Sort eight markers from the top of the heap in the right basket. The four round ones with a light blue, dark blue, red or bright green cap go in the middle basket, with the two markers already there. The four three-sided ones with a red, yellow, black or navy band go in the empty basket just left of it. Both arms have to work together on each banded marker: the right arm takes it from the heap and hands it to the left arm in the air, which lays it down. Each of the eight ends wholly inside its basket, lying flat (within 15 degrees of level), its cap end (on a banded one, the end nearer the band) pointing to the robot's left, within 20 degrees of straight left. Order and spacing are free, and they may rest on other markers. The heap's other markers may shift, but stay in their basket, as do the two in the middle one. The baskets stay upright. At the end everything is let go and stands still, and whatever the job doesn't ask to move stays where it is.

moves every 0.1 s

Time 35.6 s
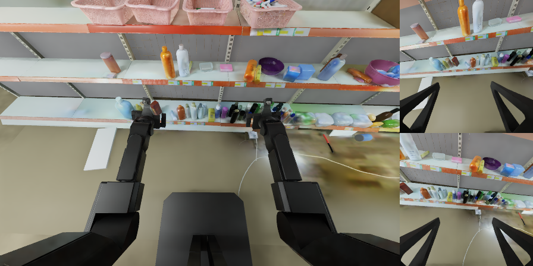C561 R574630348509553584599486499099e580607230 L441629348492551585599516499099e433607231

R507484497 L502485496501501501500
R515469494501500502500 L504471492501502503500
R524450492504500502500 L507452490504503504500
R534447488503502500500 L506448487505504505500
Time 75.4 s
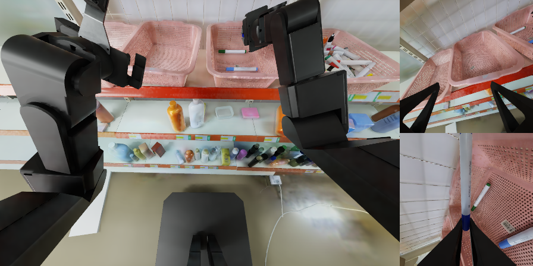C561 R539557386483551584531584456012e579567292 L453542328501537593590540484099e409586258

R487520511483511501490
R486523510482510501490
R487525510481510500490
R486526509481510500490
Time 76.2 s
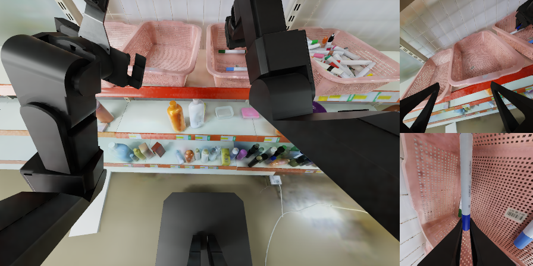C561 R532571392502581559516558420012e555553304 L453542328501537593590540484099e409586258

R495517500494502500490
R497516498496502500490
R496514498496501500490
R494512499497501500490
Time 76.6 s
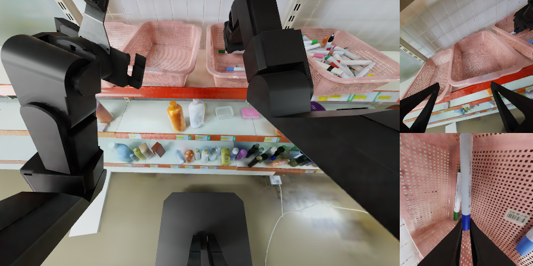C561 R532575393503584555514554417012e553552304 L453542328501537593590540484099e409586258

R495512499497501500490
R494510499
R496506499498501500514
R496504499498501500510e500497501
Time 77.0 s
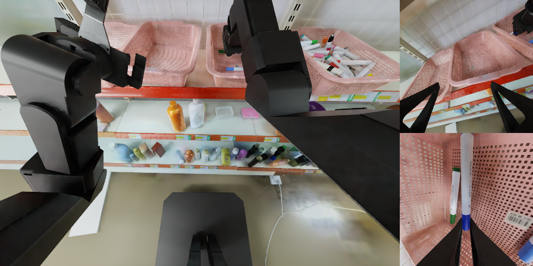C561 R531577393504585553513552416017e552552304 L453542328501537593590540484099e409586258

R495502499499500500508e501497501
R501502500
R503503500
R503503500
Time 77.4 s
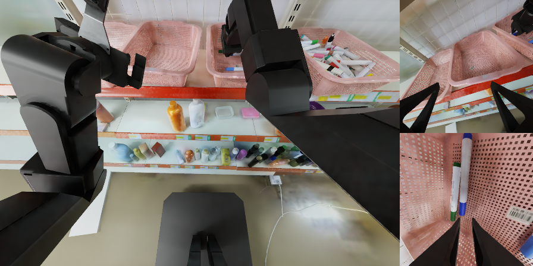C561 R530577393503585553513552416022e552552304 L453542328501537593590540484099e409586258

R500503499
R500502499
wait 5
R504488506503498500500
R508474513506496500500
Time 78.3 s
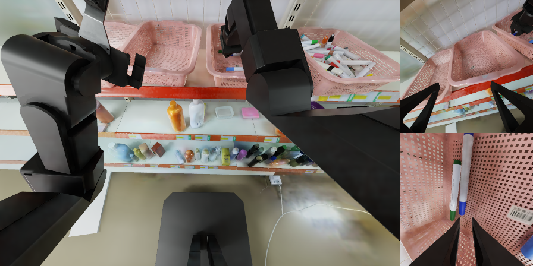C561 R529577393502584554515553416022e554551304 L453542328501537593590540484099e409586258

R532463515512497499500
R550458514517498498500
R552467506516500497500
R541483496510500498500
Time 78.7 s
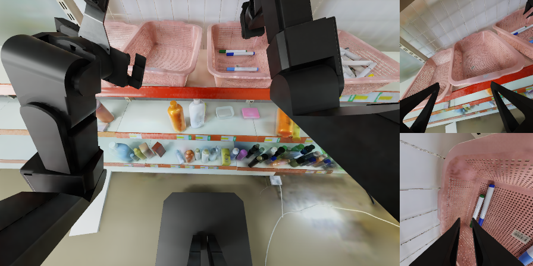C561 R547561398502572569518568429022e568550304 L453542328501537593590540484099e409586258

R528491492508498499500
R516494495506498499500
R522491494506499499500
R526488493507499499500
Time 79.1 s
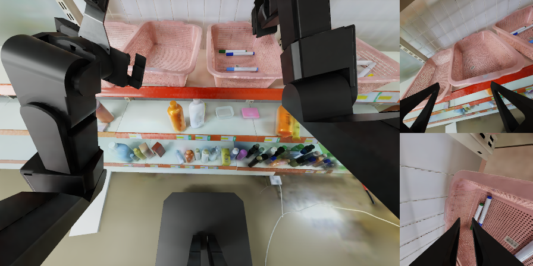C561 R554556396501566575521573435022e577552301 L452542328500537593590540484099e409586258

R535487492508500498500
R524494494505500499500
R522495493503500499500
R524495492503499499500
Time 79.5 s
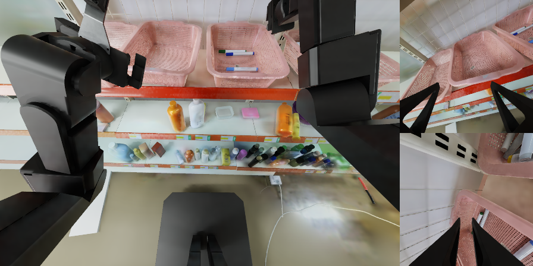C561 R564551394501560580522578441022e586553298 L452542328500537593590540484099e409586258

R535493491504500498500
R530498493503501498500
R526502492500501498500
R525505491497500498500
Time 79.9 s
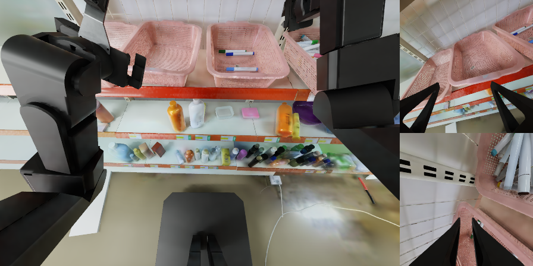C561 R575548392503558582523579443022e595552294 L452542328501537593590540484099e409586258

R535504490497500497500
R531501493499502497500
R529503494496502497500
R523508493493500497500
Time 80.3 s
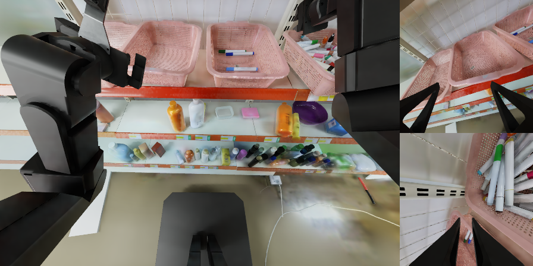C561 R586551388505562578526575439022e603549291 L452542328501537593590540484099e409586258

R530507494492502496500
R532501495494503497500
R523501497495502498500
R515504498494501499500
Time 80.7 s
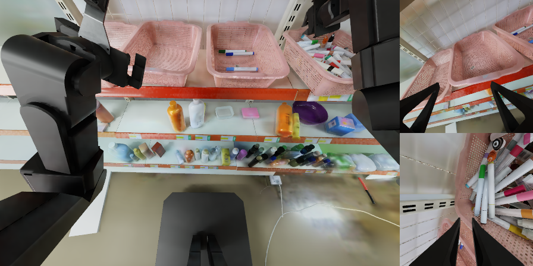C561 R595554386509569572527567431022e609544289 L452542328501537593590540484099e409586258

R513506498494502499500
R514502498496502498500
R512501498497501499500
R511501498497501499500
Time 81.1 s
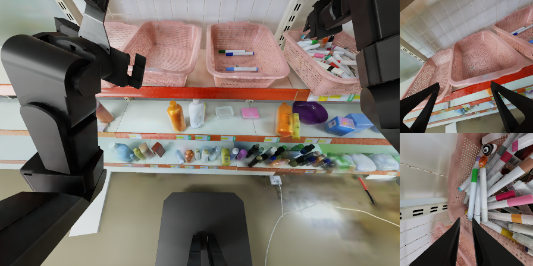C561 R599556385511574567528562427022e610540289 L452542328501537593590540484099e409586258

R511500499497502499500
R510500499497501499500
R509499499497501499500
R509498499
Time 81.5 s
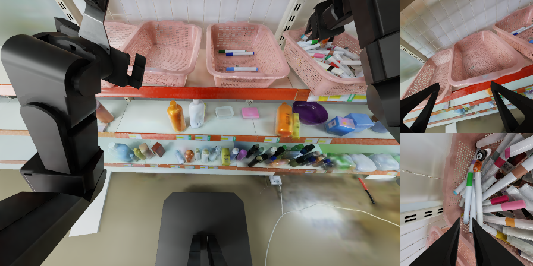C561 R601558385512577563528558424022e611538289 L452542328501537593590540484099e409586258

R505497500
R503496500
R503496500
R503496500
R503496500
R502497500
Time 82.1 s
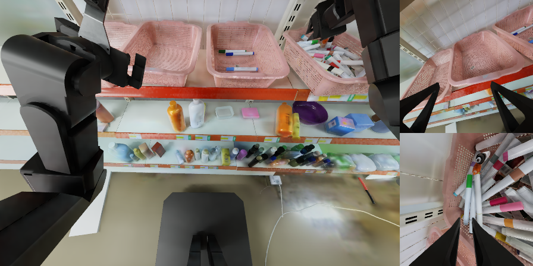C561 R602557385513577563528558424022e611537289 L452542328501537593590540484099e409586258

R501498500
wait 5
R501504507496503500500
R501507513491506500500
R497513517488505499500
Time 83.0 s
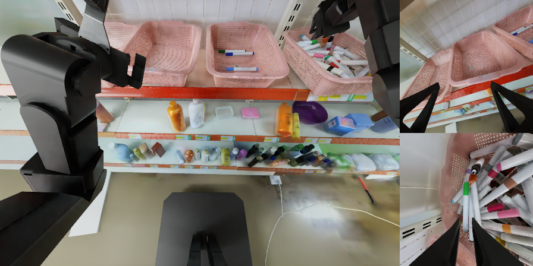C561 R605558387516581557523553418022e608532293 L453542328501537593590540484099e409586258

R491520518486502497500
R497526512488501496500
R504525507492502497500
R504522505496501498500
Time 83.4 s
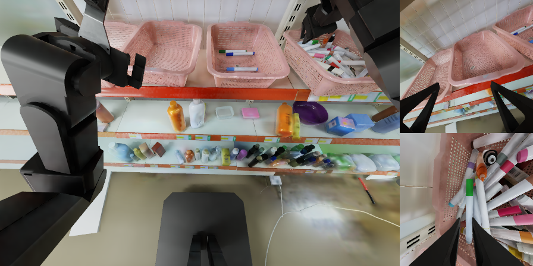C561 R606565392519587547523542412022e599523300 L452542328500537593590540484099e409586258

R501519505
R494510505
R492506502
R492502502
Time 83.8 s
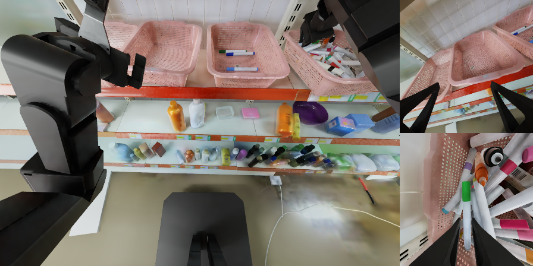C561 R607568393519587546522541412022e597523300 L453542328501537593590540484099e409586258

R493501502
R493501502500499499478
R492501502500499499478
R491502502500498500488
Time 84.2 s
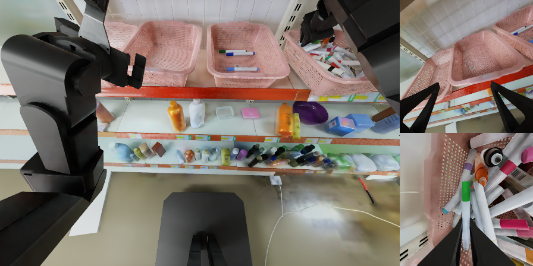C561 R607568393520587545523541412012e597523301 L453542328501537593590540484099e409586258

R492502502500498501488
R494502501499499501488
R497492501505499502490
R501481500511500503490
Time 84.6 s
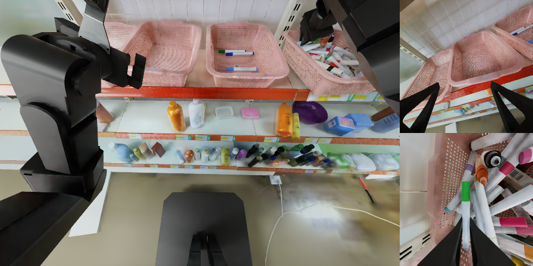C561 R605565394521585549523544413012e599525299 L452542328501537593590540484099e409586258

R505469491518498504490
R511467480519497503490
R506472477515491497490
R500475478511486492490
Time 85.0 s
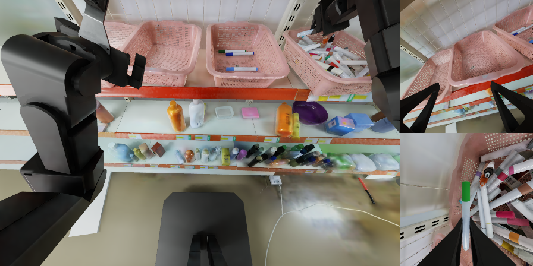C561 R605554388515573567530561427012e611534290 L452542328501537593590540484099e409586258

R495485484506488492490
R499498488502492493490
R500506491500494495490
R505506489499495495490
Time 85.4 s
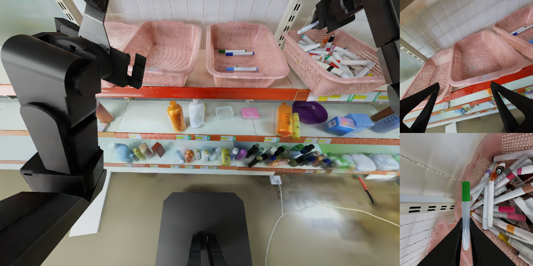C561 R600550386511568572544562435012e616534286 L452542328501537593590540484099e409586258

R507505489499496495490
R509504491500498495490
R509503494
R509505495
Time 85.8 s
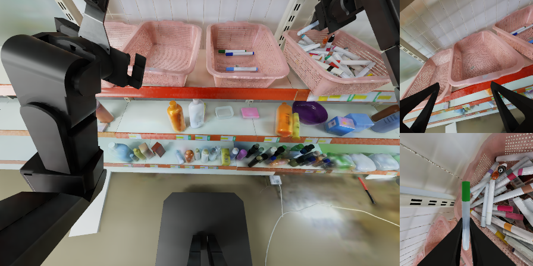C561 R599549384510567573549561437012e617533285 L452542328501537593590540484099e409586258

R511506495
R511506495
R511506495
R510506496
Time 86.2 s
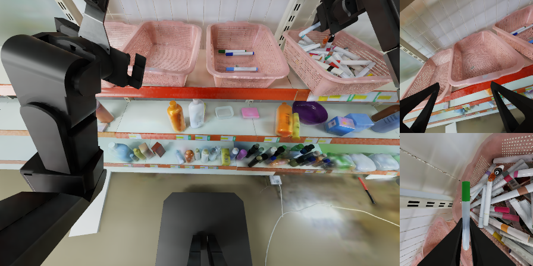C561 R601550383512568573549560437012e618533284 L452542328501537593590540484099e409586258

R505504498
R501502499
hold
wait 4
R496499498499494497490
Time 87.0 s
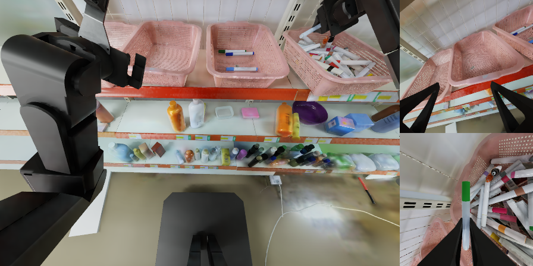C561 R601551383510568572550559437012e619533283 L452542328501537593590540484099e409586258

R491498495499489493490
R490493493500488489490
R486485494502485489490
R483484495501484488490
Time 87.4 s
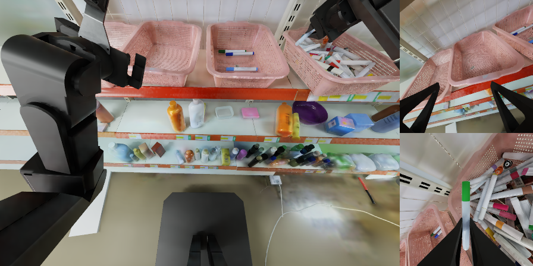C561 R597553380505570572566551445012e622529281 L452542328501537593590540484099e409586258

R486486494501485488490
R486485494502485488490
R487486494501485488490
R485485494501484489490
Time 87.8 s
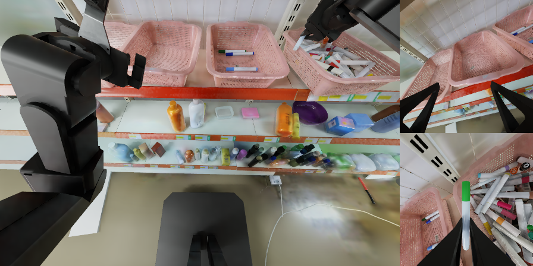C561 R591553377500571570584538462012e625523279 L452542328501537593590540484099e409586258

R485483495502485489490
R486485494502485489490
R485486494501485489490
R486486494501485489490
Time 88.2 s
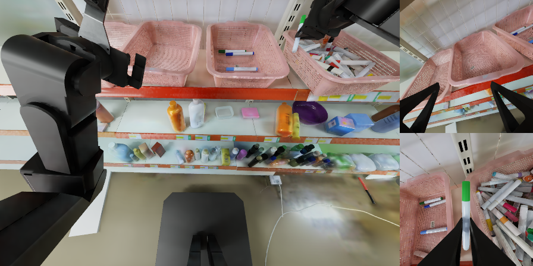C561 R583552373494573568596522485012e626517277 L452542328501537593590540484099e409586258

R485484496502485489490
R486485496502485489490
R485486497502485489490
R486487498503485489490e499493501
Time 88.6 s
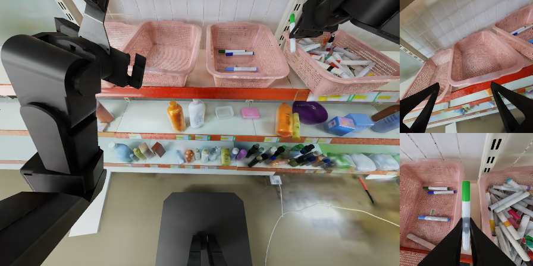C561 R577551371490574566599509506012e626513277 L452542328501537593590540484099e409586258

R485488499503485489490e498494502
R484490501502486491490
R483490502503485490490
R483487506504485490490
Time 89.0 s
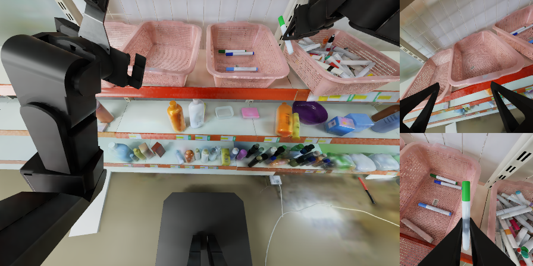C561 R571551369485576564595492532012e625512278 L452542328501537593590540484099e409586258

R482489507504485490490
R481490510504486489490
R479491511504485490490
R479490513505485490490
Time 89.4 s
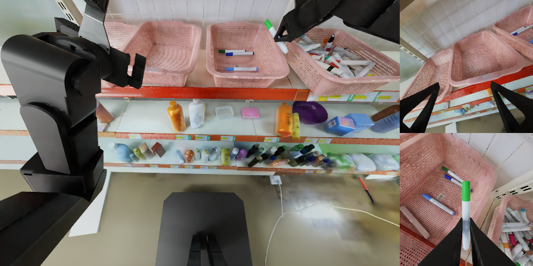C561 R564553370482577562582477552012e623510281 L452542328501537593590540484099e409586258

R482491514506486490490
R481492514505485490490e486495513
R480492514505485490490e485495514
R479493516505486492490
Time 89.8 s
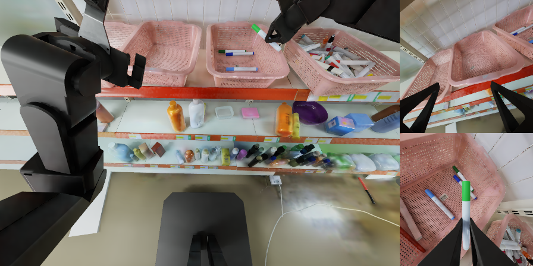C561 R557555372479577560563464568012e618509285 L452542328501537593590540484099e409586258

R480494515504485492490
R482497516504485491490
R484498518504486491490
R484503518502485491490
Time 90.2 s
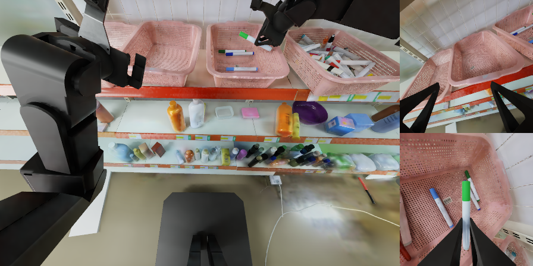C561 R550559375474579555540457581012e612507291 L453542328501537593590540484099e409586258

R485505519501485492490
R487509521500486492490
R489512522500486492490
R492513521499488494490e468501519
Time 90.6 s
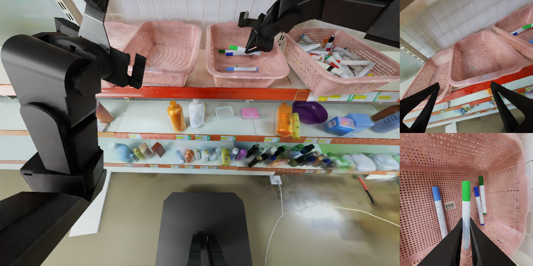C561 R545568380470584545513456589012e601507298 L453542328501537593590540484099e409586258

R495510519498492496490e471502516
R496509517498496498490
R496512513499496498490
R495508508499497498490
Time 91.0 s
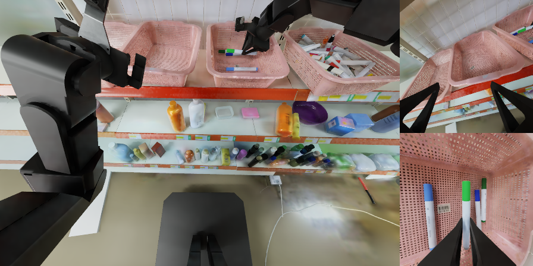C561 R544572384468586540503458591012e593507302 L453542328501537593590540484099e409586258

R497508505
R497507504
R496509503500499499490
R495510502
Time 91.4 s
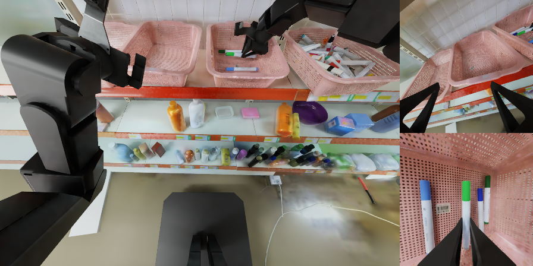C561 R545575385469586539502459591012e592509303 L453542328501537593590540484099e409586258

R494508503500499499490
R494507503
R495506503500499499490
R495504503500499499514
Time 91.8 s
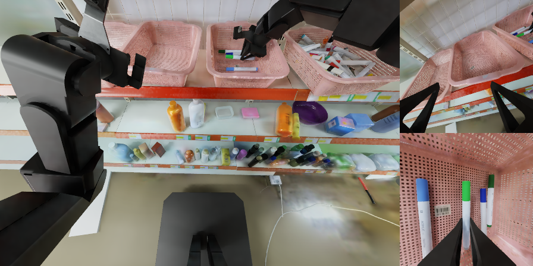C561 R545578385469587539501460591013e590510304 L453542328501537593590540484099e409586258

R495501503500499499510
R495500502500499499508
R495499502
R495499502
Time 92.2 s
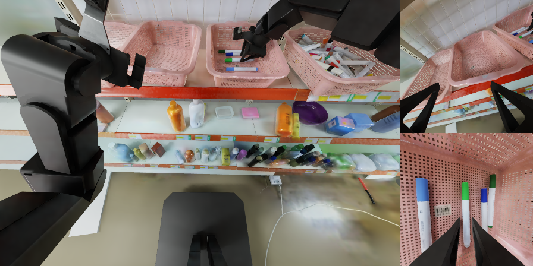C561 R545578385469587538501460592022e590510304 L453542328501537593590540484099e409586258

R495498503
R496499502
R498498501
R500498501
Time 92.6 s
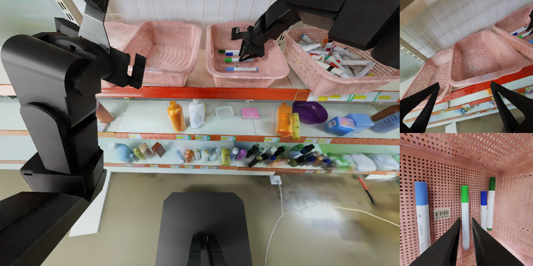C561 R543578385469587538500460592022e589509304 L453542328501537593590540484099e409586258

R500498501
R500498501
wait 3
R504484495503501501500
R509468489505502501500
R515453480509504504500
R522441481515508504500
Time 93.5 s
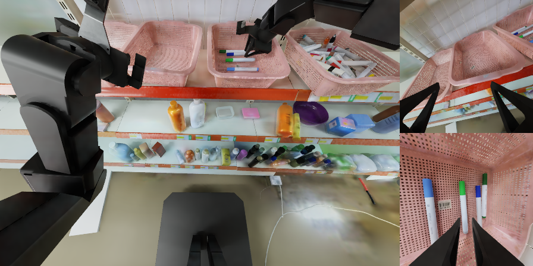C561 R549569382474584548507452587022e600507298 L452542328500537593590540484099e409586258

R525450470511508505500
R525461465507508505500
R526472470504508504500
R525476475502508505500e533504470
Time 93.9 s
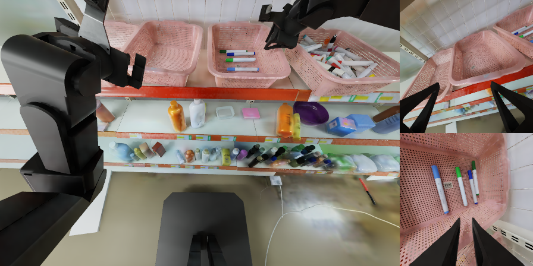C561 R561558371480579558521446581022e618505285 L453542328501537593590540484099e409586258

R524478480501508504500e527504473
R526485479499508505500
R531496477496509504500
R533495479497510504500
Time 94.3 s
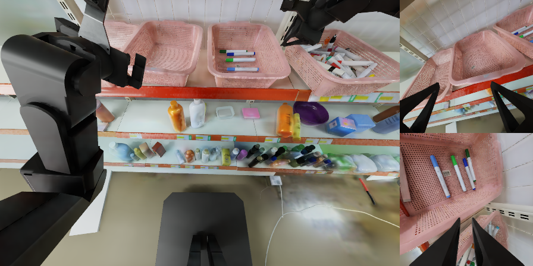C561 R572553364484579559534449579022e626506276 L452542328501537593590540484099e409586258

R533495480497510504500
R531496479495510505500
R532495481496510504500
R533495482496510504500
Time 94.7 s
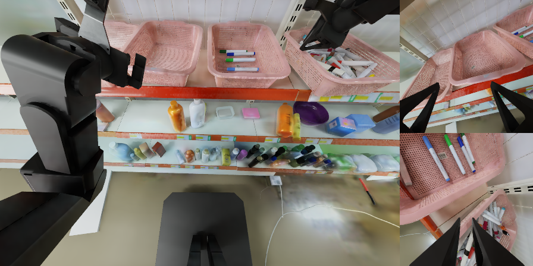C561 R584553357489583554547456577022e632506267 L452542328501537593590540484099e409586258

R534495481496511504500
R534495482496511503500
R533495481496510504500e514506475
R534494483496510504500e513506476
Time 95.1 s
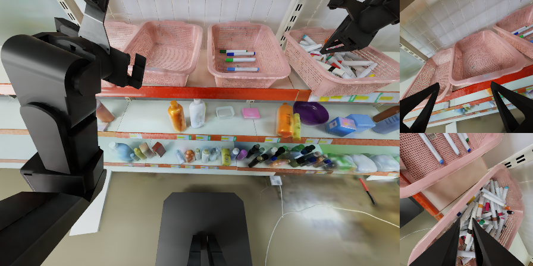C561 R596552352494586550558462572022e636506260 L452542328501537593590540484099e409586258

R533499482495510505500
R536506482494511503500
R538506483495512503500
R536506484495511503500
